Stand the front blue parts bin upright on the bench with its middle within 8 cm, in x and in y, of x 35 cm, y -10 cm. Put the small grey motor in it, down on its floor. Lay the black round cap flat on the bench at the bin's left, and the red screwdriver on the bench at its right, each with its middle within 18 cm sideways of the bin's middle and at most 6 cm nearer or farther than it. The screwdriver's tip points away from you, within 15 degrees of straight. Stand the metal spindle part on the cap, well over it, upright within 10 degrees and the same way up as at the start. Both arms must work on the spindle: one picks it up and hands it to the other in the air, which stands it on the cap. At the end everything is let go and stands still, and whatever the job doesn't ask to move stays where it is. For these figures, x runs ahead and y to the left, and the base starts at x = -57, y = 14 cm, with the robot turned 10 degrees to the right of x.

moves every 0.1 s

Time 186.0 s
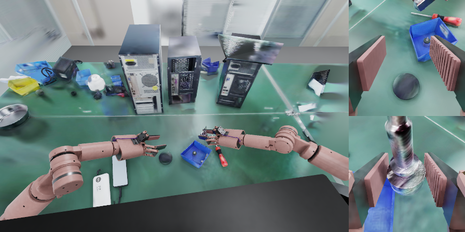C551 R534661351432557547557500582036e647608279 L490640329569557544553501415044e392625252 E494550

R441496480501486500490
R441496480501486500490
R443496481500486501490
R446496482500487501490
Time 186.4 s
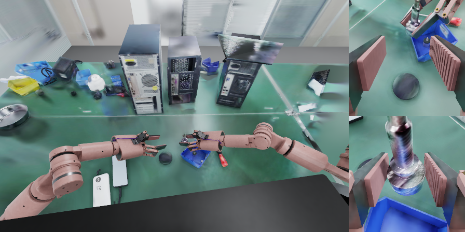C551 R510660341424557532538499592036e634613288 L490640329569557544553501415044e392625252 E494550

R459496486500491500490
R471496490500494500490
R486499496500496500490
R496500500
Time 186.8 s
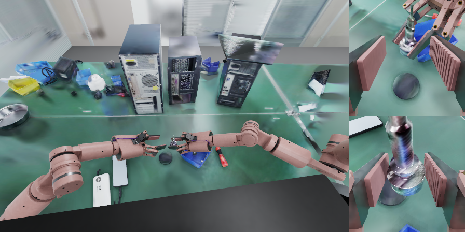C551 R499659337422557525530500595036e626615292 L490640329569557544553501415044e392625252 E494550

hold
hold
hold
L507505504501500500491
L514510507502500499491
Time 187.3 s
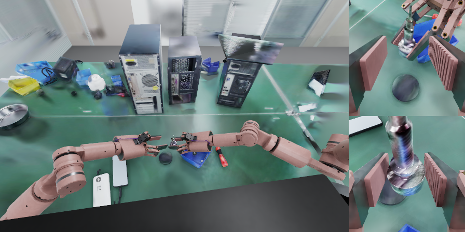C551 R499659337422557525530500595036e626615293 L492641330570556545553501415040e394625252 E494550

L521516510503500498494
L526520513504500498500
L522517511503500499500e518500495
L517513509e517499498
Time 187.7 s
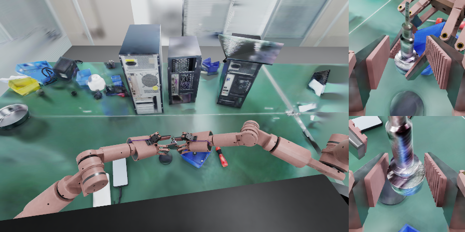C551 R500660337422557525530499595036e626614293 L502648335571553547553504415037e399625251 E494550

L512509507
L508505506
L504503503
hold
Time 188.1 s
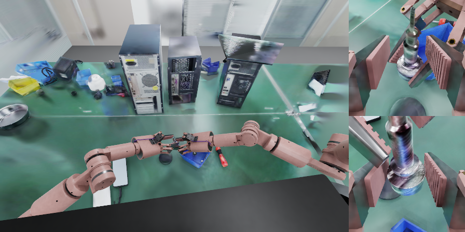C551 R501662338423559525530498595036e626614293 L504650337570553548554504416037e402625252 E494550

L501500500500500500463
L501500500500500500463
L500500500500500500476
L500500500500500500486
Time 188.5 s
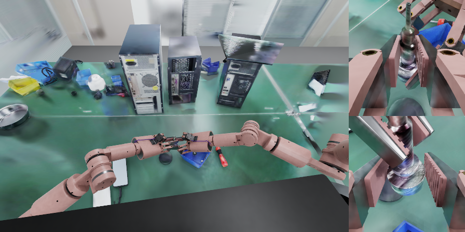C551 R500661338422558525530499595036e626614293 L505651337571553547554504416015e402625252 E494550

L500500500500500500486
L500500500500500500486
R500500500500500500521
R500500499500500500521
R505499498500500500517
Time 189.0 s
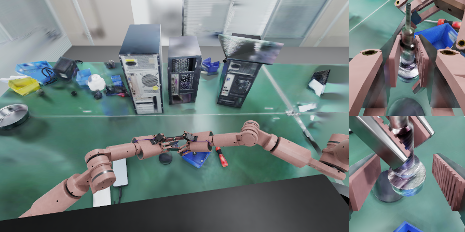C551 R500660337422558525530499595054e627614293 L505651337571553547554504416015e402625252 E494550

R509497497
R517495495
R523493493
R530492490 L494507497499500500490
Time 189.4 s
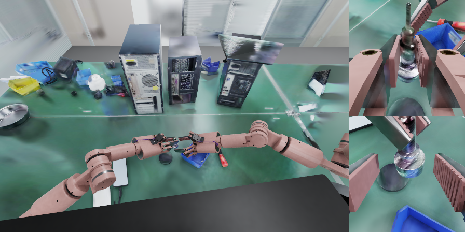C551 R508657334422557524529499596055e635611292 L504651337571552547554504416015e401625251 E494550

R534490488 L487513494497500501490
R531492490 L478525490496500502490
R527494492 L472534488496500502490
R519496494 L481532492497500502490
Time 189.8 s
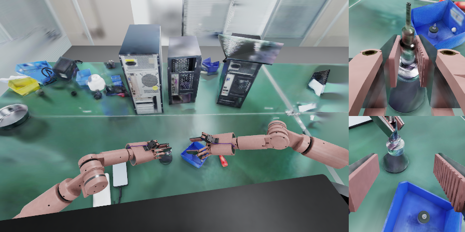C551 R519653331422557525529499596055e647605290 L497660333570556544553501415015e395626249 E494550

R513497495 L493525497
R506499497 L498512499
R502501500 L499504499
R500500500
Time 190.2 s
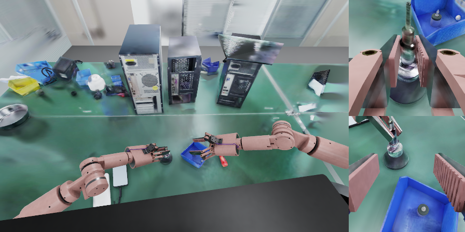C551 R522652330422557525529499596055e650602289 L495666332569557544553500415015e393626247 E494550

hold
hold
L498506499
L495513499
L496512499
